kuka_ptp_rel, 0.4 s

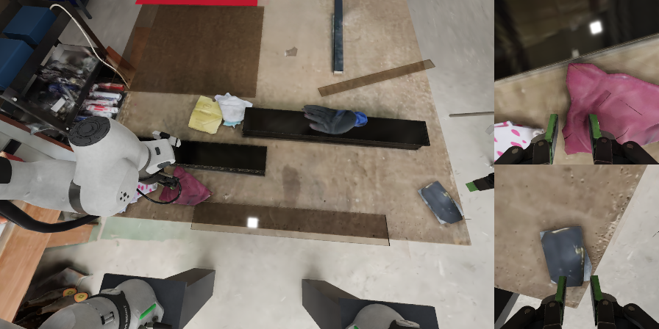R joints 16 -2 -48 -147 -3 146 -48, 382 -562 121, 0 0 -100, 36 -93 0, 31. L joints -11 5 5 -164 -2 169 14, 351 296 21, 0 0 -100, -26 -96 0, 38. Camera 188 0 675, 35 7 -93, 8 -100 -4

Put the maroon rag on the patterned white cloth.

R: GRIP(30.4)
L: PTP_REL {A1 -0.03, A2 -0.77, A3 0.13, A4 -0.12, A5 0.19, A6 -0.53, A7 -0.14}
L: GRIP(33.5)
